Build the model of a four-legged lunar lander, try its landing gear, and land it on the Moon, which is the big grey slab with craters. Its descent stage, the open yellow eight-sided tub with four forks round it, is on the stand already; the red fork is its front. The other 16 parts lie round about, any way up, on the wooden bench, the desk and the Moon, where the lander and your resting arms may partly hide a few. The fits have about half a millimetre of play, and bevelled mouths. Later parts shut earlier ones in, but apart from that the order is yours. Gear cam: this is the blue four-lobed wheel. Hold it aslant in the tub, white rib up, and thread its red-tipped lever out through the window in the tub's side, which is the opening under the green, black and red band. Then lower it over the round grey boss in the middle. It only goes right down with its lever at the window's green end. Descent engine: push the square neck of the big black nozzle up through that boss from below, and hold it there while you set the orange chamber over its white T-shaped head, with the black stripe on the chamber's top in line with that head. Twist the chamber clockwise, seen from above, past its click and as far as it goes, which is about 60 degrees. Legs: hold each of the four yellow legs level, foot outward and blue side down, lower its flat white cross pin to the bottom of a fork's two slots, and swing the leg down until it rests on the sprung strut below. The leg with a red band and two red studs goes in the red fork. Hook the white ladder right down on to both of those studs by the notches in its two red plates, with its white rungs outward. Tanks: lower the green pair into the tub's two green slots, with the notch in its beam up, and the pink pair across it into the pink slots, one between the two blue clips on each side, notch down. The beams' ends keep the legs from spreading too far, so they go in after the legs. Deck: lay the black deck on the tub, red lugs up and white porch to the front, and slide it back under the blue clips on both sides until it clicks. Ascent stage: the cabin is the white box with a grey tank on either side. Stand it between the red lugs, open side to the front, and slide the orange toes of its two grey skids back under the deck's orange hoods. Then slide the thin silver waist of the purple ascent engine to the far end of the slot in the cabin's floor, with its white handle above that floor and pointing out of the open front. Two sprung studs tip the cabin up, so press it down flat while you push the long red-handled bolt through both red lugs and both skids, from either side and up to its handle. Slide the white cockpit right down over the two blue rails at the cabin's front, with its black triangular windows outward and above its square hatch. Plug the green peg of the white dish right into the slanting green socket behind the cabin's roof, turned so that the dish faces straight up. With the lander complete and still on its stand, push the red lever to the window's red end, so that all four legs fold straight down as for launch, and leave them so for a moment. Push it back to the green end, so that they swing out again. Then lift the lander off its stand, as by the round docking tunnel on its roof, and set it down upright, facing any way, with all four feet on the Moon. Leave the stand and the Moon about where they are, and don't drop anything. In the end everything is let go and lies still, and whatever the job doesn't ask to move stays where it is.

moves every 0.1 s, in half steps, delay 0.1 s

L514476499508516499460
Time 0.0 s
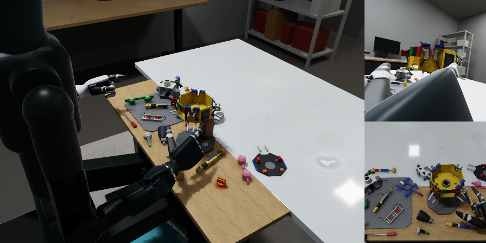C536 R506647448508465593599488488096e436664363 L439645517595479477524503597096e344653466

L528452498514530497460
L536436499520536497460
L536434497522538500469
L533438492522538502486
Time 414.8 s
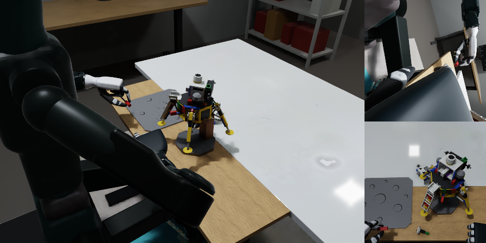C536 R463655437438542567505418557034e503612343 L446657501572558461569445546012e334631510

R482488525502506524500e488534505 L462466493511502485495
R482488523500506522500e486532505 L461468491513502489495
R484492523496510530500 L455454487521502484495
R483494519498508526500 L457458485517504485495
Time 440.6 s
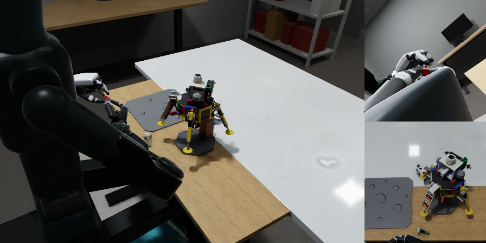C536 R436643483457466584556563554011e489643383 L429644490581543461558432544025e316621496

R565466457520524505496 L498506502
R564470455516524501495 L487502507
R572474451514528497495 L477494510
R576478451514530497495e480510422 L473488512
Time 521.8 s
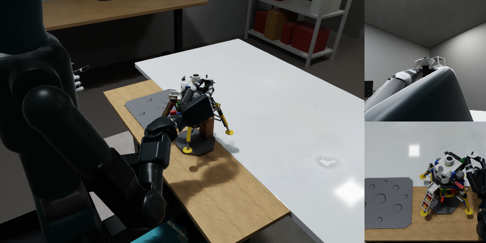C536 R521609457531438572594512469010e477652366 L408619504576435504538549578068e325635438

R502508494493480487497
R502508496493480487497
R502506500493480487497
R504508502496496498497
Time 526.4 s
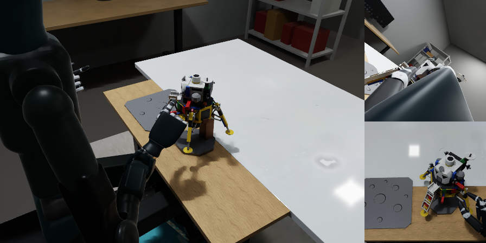C536 R492625448512469594557424468029e462654346 L408619504576435504538549578069e325635438

R487538509478514478500
R489540511478514478500
R495538512476514476500e463514509
R497538514476514474500e455516513
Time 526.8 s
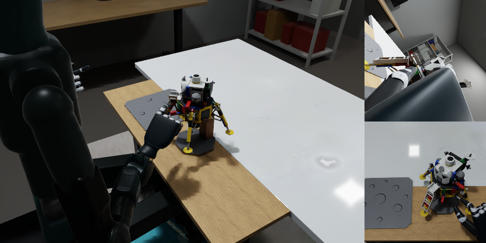C536 R490631450516483597537410478029e456656347 L408619504576435504538549578069e325635438

R497542514478516478500
R497544518476516478500
R503538516477514480500
R505530514483510485500e460514521
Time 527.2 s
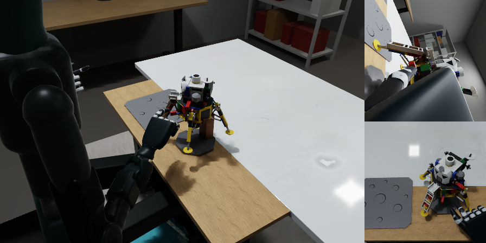C536 R489639453525496597517402492029e450659350 L408619504576435504538549578069e325635438

R505522510487508487500e450516524
R499522508492506495500
R497516512494504500500
R503510510496504498500e470510524
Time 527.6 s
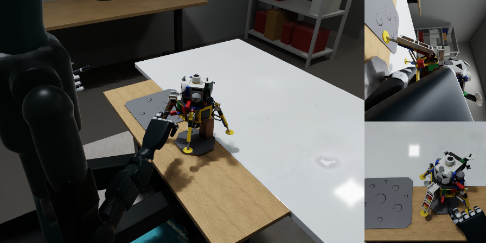C536 R489643455529502596508400499029e445661353 L408619504576435504538549578069e325635438

R505506512496504496500e464510527
R501508514
R499508516498502500500
R503504508e470506524
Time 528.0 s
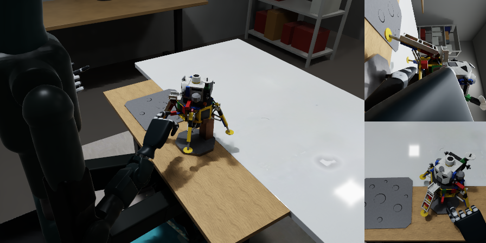C536 R490645458531504595505400502029e441662357 L408619504576435504538549578069e325635438

R504500504e472506520
R498498502
R494500502
hold
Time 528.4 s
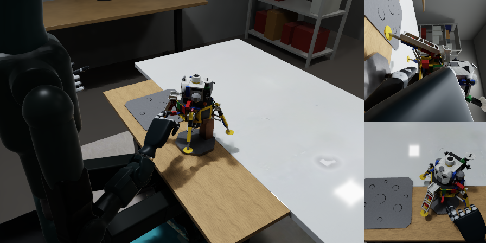C536 R491645458532504595505400503029e438663360 L408619504576435504538549578069e325635438

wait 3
R502500506
R503500512
R505500516
R505498516500500498500e482506533
R505498518e477506534
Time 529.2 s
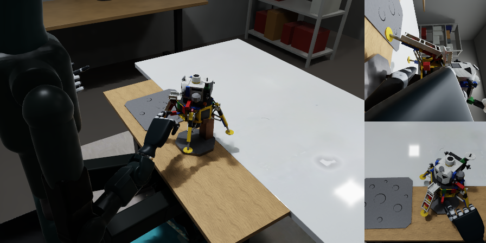C536 R491646460532505595504400504029e437663362 L408619504576435504538549578069e325635438

R503496514
R501500514
R505500514
R507500517e494502524
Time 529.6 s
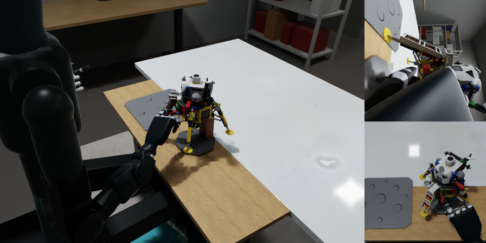C536 R492646463532505595505400503029e435664366 L408619504576435504538549578069e325635438

R505496514e492502523
R501496510
R500496506
hold
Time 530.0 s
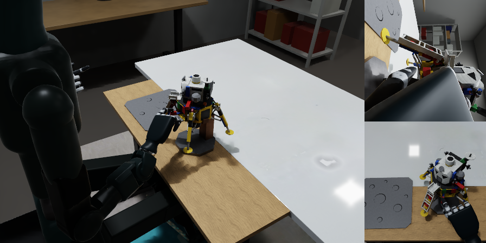C536 R492646464532505595504400503029e434664369 L408619504576435504538549578069e325635438

hold
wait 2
R502500500498502500467
R502500500498502500467
R502500498500500500493
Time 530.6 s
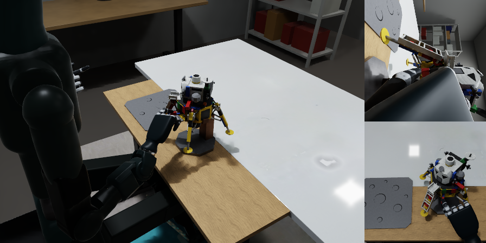C536 R492646465532505595504400504012e435664369 L408619504576435504538549578069e325635438

R502502498500500500494
R502500498500500500494
R500500500500500500494
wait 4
R505500488500484500494
R508500477500468500494
R514504471496460496494
R518504471496458494494
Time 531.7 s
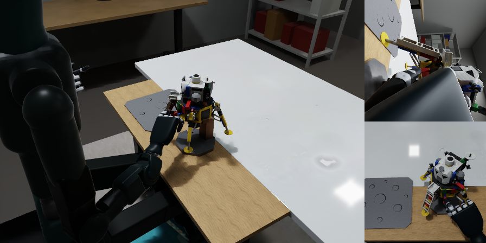C536 R493645462519503598506400502012e441663365 L408619504576435504538549578069e325635438

R520504473494460494494
R520502475494464494494
R515502483496474494494e595460463
R515502487496480496494e589458468
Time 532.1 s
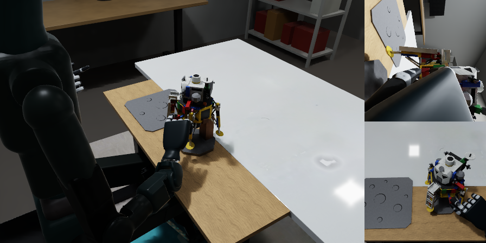C536 R496646458494503600505400503012e458659357 L408619504576435504538549578069e325635438

R517502485494478494494
R517500485496478494494
R513500491498488496494
R513500493498488498494e557464490
